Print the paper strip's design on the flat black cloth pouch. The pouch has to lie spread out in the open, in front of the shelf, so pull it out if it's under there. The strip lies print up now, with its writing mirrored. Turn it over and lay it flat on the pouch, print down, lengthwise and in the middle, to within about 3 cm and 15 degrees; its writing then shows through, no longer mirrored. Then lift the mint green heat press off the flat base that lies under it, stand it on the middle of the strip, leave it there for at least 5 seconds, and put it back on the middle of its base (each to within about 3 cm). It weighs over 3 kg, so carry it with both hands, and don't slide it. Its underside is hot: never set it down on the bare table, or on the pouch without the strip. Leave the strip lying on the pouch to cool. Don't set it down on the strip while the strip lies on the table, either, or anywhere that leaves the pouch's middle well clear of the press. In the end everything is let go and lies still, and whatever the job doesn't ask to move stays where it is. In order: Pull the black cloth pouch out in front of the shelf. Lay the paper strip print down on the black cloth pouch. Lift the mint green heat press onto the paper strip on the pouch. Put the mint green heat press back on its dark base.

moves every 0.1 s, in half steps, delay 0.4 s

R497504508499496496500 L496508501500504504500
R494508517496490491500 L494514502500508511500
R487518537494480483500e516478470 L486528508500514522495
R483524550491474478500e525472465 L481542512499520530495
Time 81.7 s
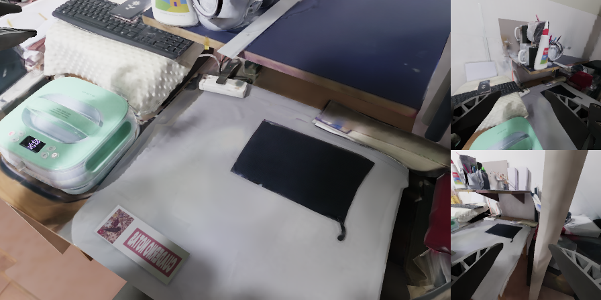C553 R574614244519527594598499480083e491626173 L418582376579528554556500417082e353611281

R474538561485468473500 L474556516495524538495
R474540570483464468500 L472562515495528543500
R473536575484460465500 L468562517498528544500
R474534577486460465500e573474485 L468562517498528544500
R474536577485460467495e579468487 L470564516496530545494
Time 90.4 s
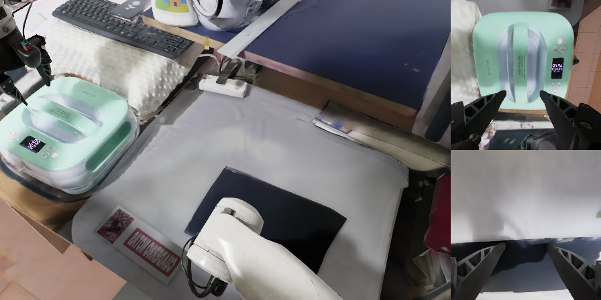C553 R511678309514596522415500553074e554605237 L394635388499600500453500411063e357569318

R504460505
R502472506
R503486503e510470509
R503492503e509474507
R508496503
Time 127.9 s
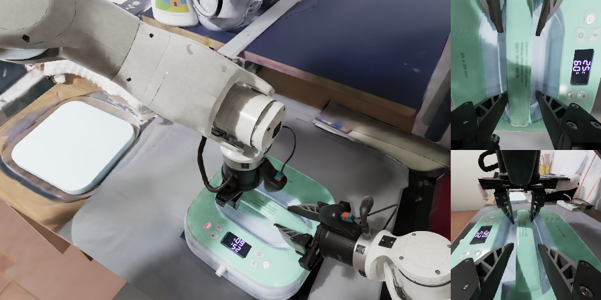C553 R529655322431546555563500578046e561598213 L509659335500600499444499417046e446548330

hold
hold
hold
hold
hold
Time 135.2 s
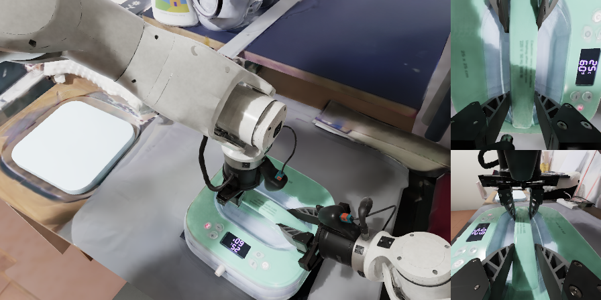C553 R529657322431547555563501578035e561598214 L509660336499600499443499418034e447547328

R501454515 L499464515
R496450517506500500490 L494460517
R489448521506500500490 L486460520
R483450524506502500490 L482460524
R471454526506502500490 L471464526
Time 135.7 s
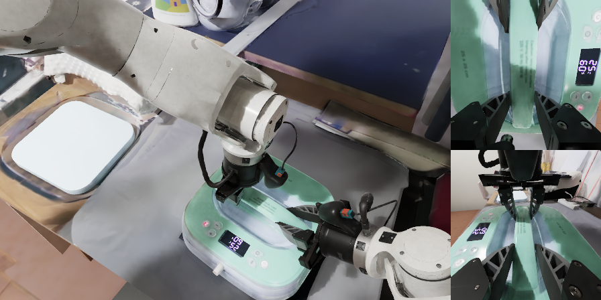C553 R528652322431548553562502578034e561597214 L508655336498600498443497418034e446543327

R467456530 L464466529
R457458534 L457468532504496499490
R454460535504500500490e493518520 L451470534
R450464537505498502490e490522525 L447474535
R446468538507498502490 L443478537502496499490
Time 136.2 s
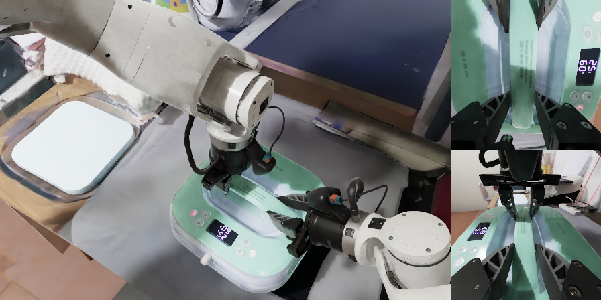C553 R521647325431548554562502578034e561597215 L501649340499600498443498418034e439538328

R442470538506498500490 L439482536
R440470538506498500490 L437482537
R436470540506498500490 L435482538504496499490
R434472540 L432482539504496499490e431492505
R432474541e476530544 L430484540e431494503
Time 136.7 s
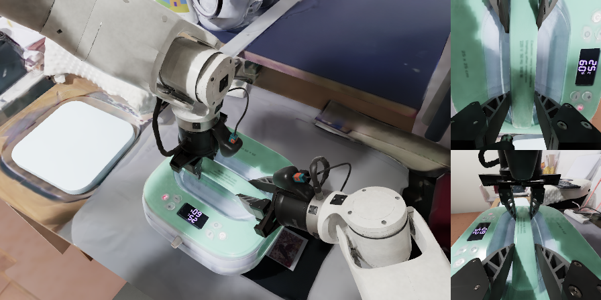C553 R506643332430548552561502580034e559601222 L486646346499600498445497417034e426533330

R432476541505498502490e471532546 L430486540504496499490
R429478543505498502490 L428488541504494500490
R429478544 L427488543
R427478545505498502490 L427488543
R427478545505498502490 L427488543502496499490
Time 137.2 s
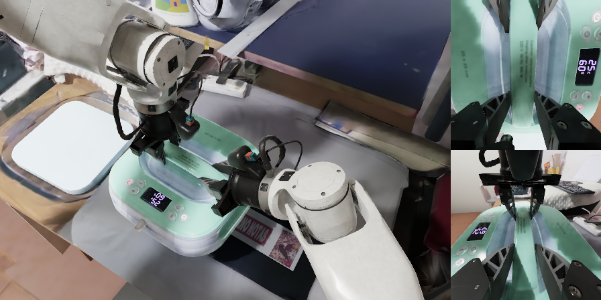C553 R488642340429548551559501581034e554607232 L467644354499600498447498415034e411531331

R429478544 L427488543e436506490
R429478544506498500490e452520553 L427488543504496499490e436508488
R430478546506498500490e448518554 L427488545504494499490
R428478547 L426486548504496499490
R429478549503500503490 L427486550504496499490
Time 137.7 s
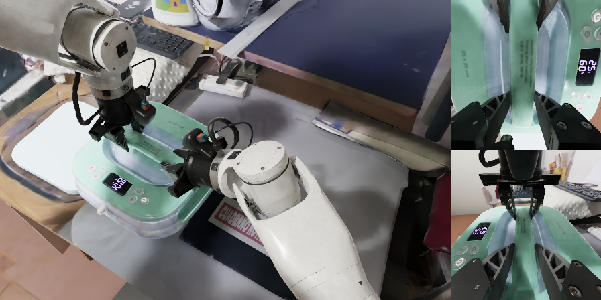C553 R468642349427548549557502582034e545612246 L447644362498600498448497414034e397530329

R430478551 L427486550504494500490
R432478552505498502490 L430486553506496500490
R432476552505498502490 L430486553504496499490e459516488
R431476555e433492549 L428486553e460520490
R429476555507500502490e428490547 L427486556504496500490
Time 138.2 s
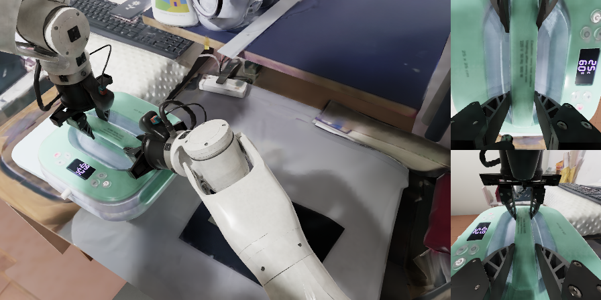C553 R448642358426549547555502584034e531615259 L427644371499600498451497413034e384533326

R434478551 L433488554504496500490
R438480550503500503490 L436490551504496500490
R445484547 L443492548506496500490
R450488543505498502490 L448496544
R462492534 L459502537
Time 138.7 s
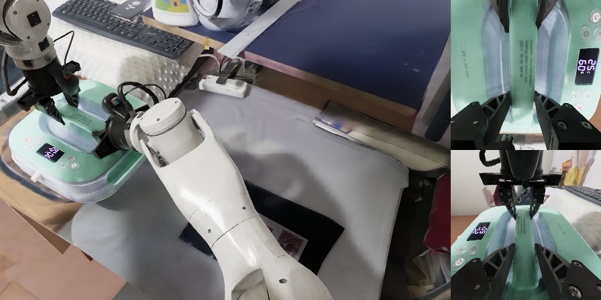C553 R429642369426549546553501585034e516613271 L408645381499600497453497412034e376537324

R468496529 L467506532
R477498524 L476508526
R485498521 L483508524
R493498516 L492506518
R495498510 L494506513
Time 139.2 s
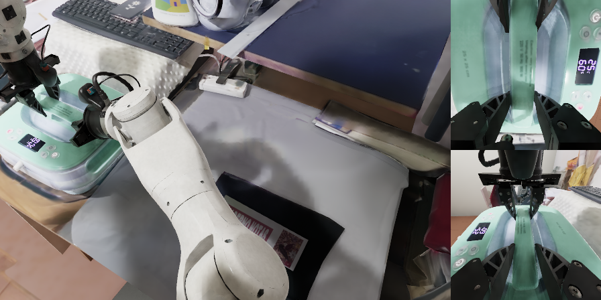C553 R417645376425549545552501585034e502608278 L396648388500600498454498411034e373541325

R497500508 L495504510
R496500506 L495504508
R496496506 L495500508e493508498
R496494506 L495496510e493508498
R498494505 L497494510
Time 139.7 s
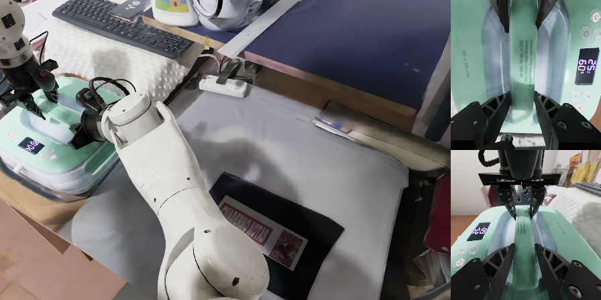C553 R415650377425549545552501586034e498607279 L394652389500600499454499411034e373544326

R500496504 L499494509
R500494504 L499494509
R500494504 L499494509
R500494504 L499494509
R500494504 L498494507
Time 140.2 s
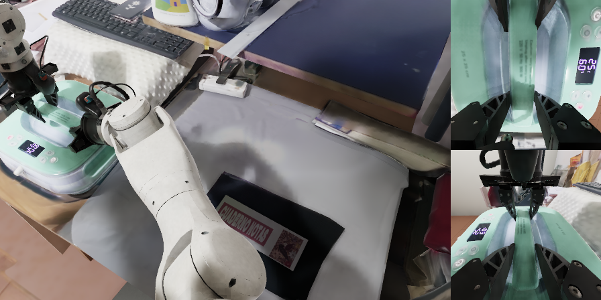C553 R415651377425548545552500586034e497608278 L393654389499600499454499411034e372545326

R500496504 L498494507
R500496504 L499494509
R500496504 L498494507
R500496504 L498494507
R501496504501502502525 L500494506500498500526
R501496504501502502525 L500494506500498500526
R501498502500500500520 L503498501500500500521
R501506497 L502508489
R500504496 L501506491
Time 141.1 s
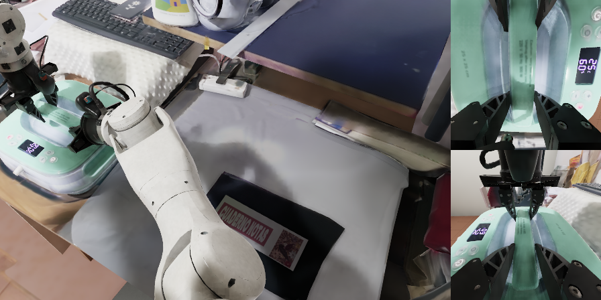C553 R414650378425547546552500585037e497608278 L393653390499600500455499411038e372545326

R501504497 L500504496
L500504496
R505498496 L501494497
R507490495 L502486499
R515476490 L500470500500500500511
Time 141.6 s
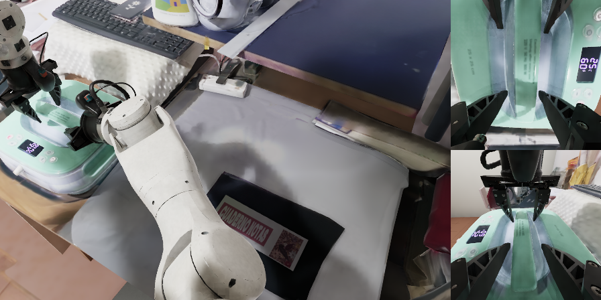C553 R414649378424546546552500585058e498608278 L393652390499600500455499411058e372545326

R523464487 L500456500500500500511
R534454478501500502515 L503440503502500499519
R543446473503500501515 L503430501500500500515
R554444466503500501518 L503432501500502500507
R558442461501500502511 L501440504
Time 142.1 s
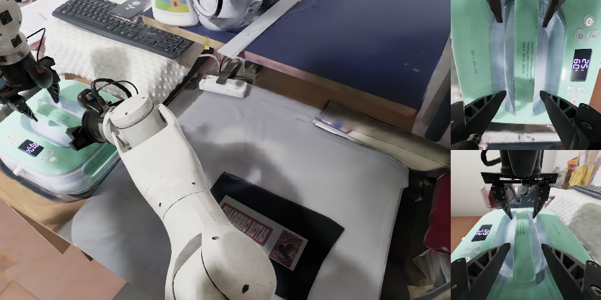C553 R418646376425547546552500585058e503609276 L393647390499600499455499411068e371543324

R555448464500500500506 L499458503
R547452467 L499472503e492496490
R534464476 L498486501e493502494
R524476484 L503494501
R510488492
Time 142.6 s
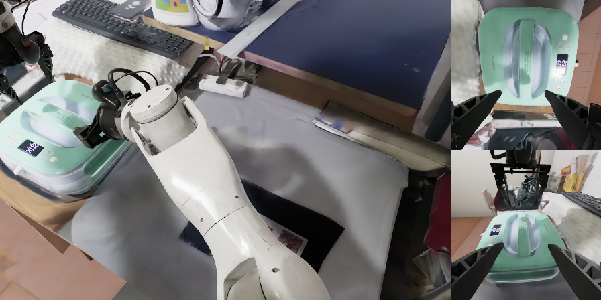C553 R432634367425547546553500585082e518612271 L393632390499600500454499411082e370538320

R504494499
hold
hold
hold
hold
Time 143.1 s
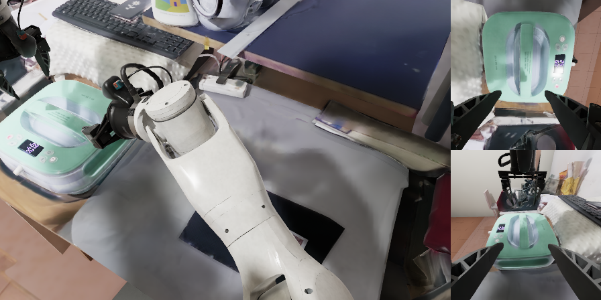C553 R437629364425547546553500585082e524612268 L393630390499600499454499411082e370537320

hold
hold
hold
hold
hold
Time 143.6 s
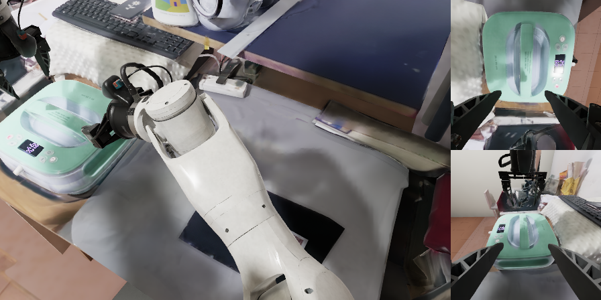C553 R437628364425547546553500585082e524612268 L393630390499600500454499411082e370537320

hold
hold
hold
hold
hold
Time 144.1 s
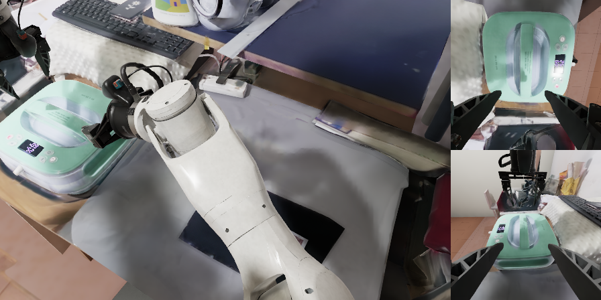C553 R437628364425547546553500585082e524612268 L393630390499600500454499411082e370537320

hold
hold
hold
hold
hold
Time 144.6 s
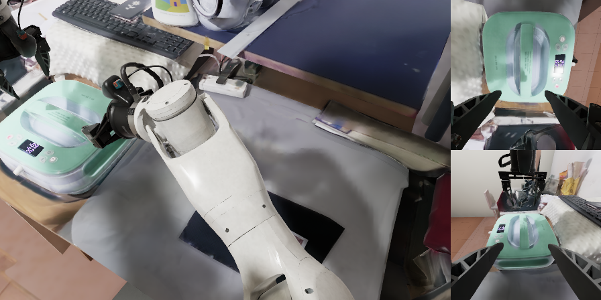C553 R437628364425547546553500585082e524612268 L393630390499600500454499411082e370537320

done
